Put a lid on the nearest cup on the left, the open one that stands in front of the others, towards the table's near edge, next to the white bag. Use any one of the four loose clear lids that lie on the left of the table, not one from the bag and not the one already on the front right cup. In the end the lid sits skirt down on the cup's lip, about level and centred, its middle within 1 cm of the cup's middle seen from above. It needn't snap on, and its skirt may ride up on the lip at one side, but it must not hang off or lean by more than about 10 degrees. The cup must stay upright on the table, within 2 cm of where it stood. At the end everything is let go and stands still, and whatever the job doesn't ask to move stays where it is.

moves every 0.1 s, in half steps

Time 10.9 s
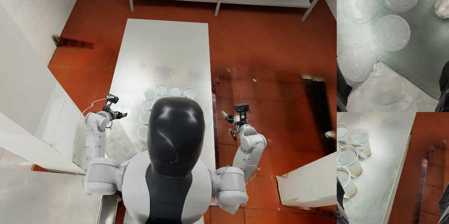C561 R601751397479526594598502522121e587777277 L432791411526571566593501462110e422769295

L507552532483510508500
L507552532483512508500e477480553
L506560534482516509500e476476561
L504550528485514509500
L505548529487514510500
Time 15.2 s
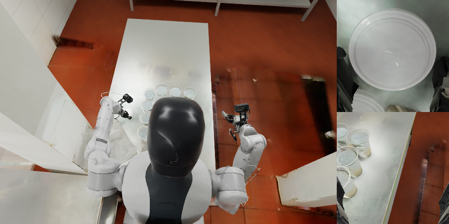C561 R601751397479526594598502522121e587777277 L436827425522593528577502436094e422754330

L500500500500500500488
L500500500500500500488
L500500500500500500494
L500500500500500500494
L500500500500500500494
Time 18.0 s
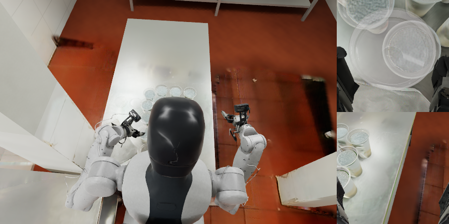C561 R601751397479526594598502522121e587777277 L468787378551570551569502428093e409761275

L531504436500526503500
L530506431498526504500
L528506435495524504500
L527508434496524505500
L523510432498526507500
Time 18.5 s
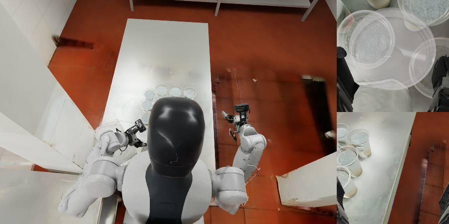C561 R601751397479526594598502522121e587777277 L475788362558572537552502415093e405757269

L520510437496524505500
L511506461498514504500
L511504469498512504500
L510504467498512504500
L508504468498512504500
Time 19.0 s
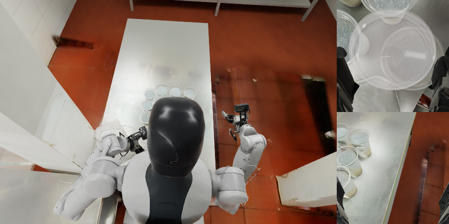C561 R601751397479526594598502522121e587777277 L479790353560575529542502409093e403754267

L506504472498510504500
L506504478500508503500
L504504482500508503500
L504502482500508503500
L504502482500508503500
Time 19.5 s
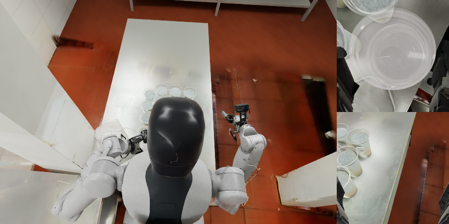C561 R601751397479526594598502522121e587777277 L480790348560576525536502407093e402752266

L504504482500506503500
L502504486500506503500e484486505
L500502490e483486508
L499500496
hold
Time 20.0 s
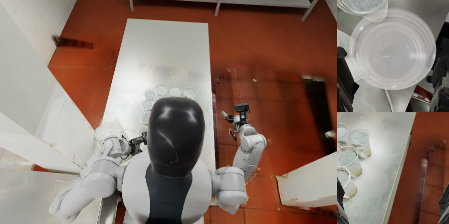C561 R601751397479526594598502522121e587777277 L481791346560576523533502406093e400750266

hold
hold
hold
hold
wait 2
L497512500496500511500
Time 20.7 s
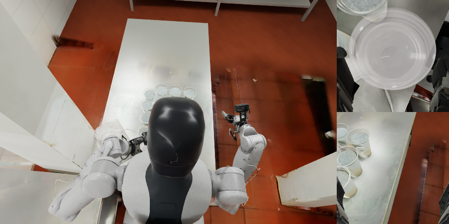C561 R601751397479526594598502522121e587777277 L480791346559578522533502406093e400751267

L496524501493498518500
L501518502495500514500
L500516500496500511500
L498516501496500511500
L500516503496500511500e486496538
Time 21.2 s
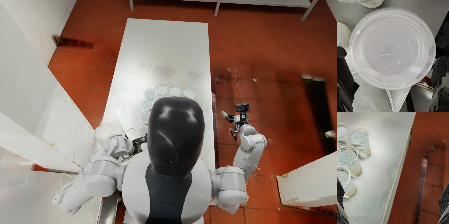C561 R601751397479526594598502522121e587777277 L480796346549585519534501406093e400753274

L502508503498500507500e480488533
L498508501499502508500
L498512501497500510500
L498514501497500510500
L504506502e487490523
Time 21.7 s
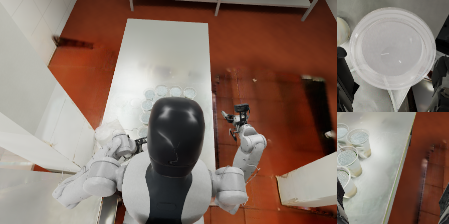C561 R601751397479526594598502522121e587777277 L479798346542589517533502406093e398753280

L504502502e485486517
hold
hold
hold
L500500500500500500517
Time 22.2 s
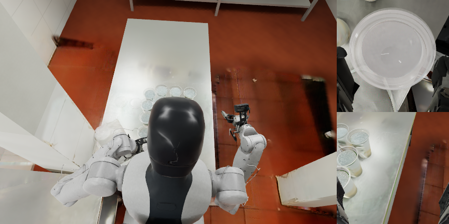C561 R601751397479526594598502522121e587777277 L480799346542589517533502406095e397752282

L500500500500500500517
L500500500500500500512
hold
hold
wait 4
L501486502503500488500
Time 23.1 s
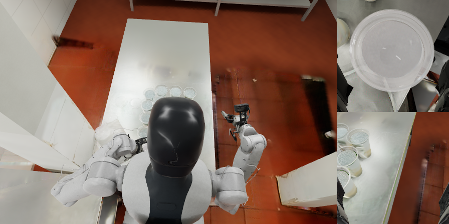C561 R601751397479526594598502522121e587777277 L480798346544588517533502406109e396751281

L502470503507500477500
L495464504509500473500
L495462504510500470500
L492464503511500469500
L494466505511500469500
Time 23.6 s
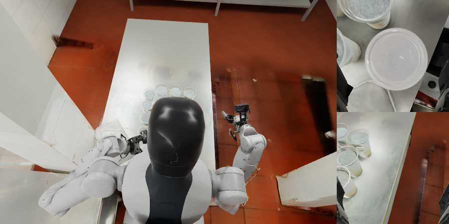C561 R601751397479526594598502522121e587777277 L481787348567570524532502405109e392742270

L492486503505498484500
L494500502
hold
hold
hold
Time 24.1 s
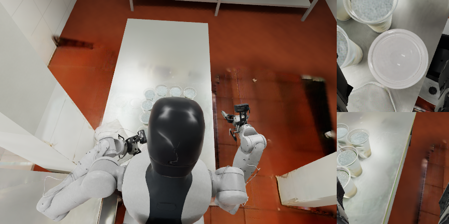C561 R601751397479526594598502522121e587777277 L480787348569567526533502406109e392741267

hold
hold
hold
hold
hold
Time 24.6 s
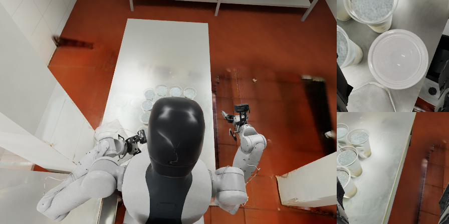C561 R601751397479526594598502522121e587777277 L480787348570567526533502406109e392741266

hold
hold
hold
hold
hold
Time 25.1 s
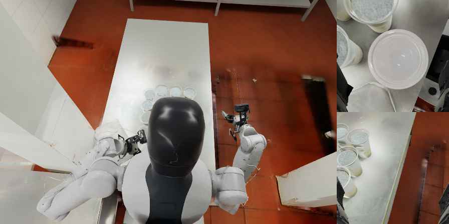C561 R601751397479526594598502522121e587777277 L480787348570567526533502406109e392741266

done
